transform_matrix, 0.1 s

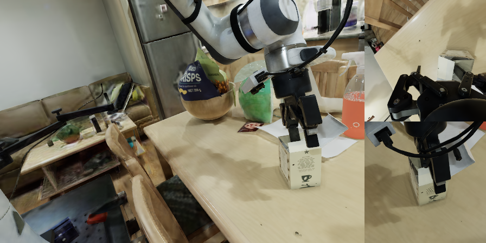R 609 -123 122, -23 -36 -91, 48 77 -42, 88. Camera 229 -387 416, 35 85 -39, 86 -46 -23
matrix: -0.849 0.477 -0.225 0.609 0.528 0.769 -0.360 -0.123 0.002 -0.424 -0.905 0.122; gripper: 0.088

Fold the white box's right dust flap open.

matrix: -0.849 0.476 -0.229 0.608 0.528 0.767 -0.366 -0.126 0.001 -0.431 -0.902 0.123
